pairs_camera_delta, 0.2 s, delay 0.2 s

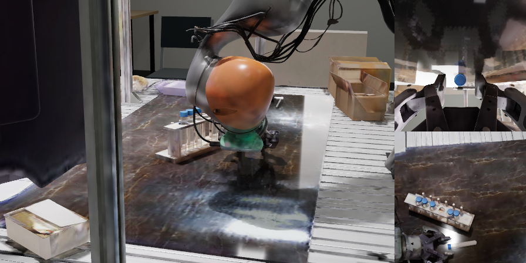R 132 36 1391, 16 30 94, -98 -5 19, 46. Camera 434, 0 -96 -28

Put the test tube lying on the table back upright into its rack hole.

position x=+2 y=+0 z=+2 grip=-46
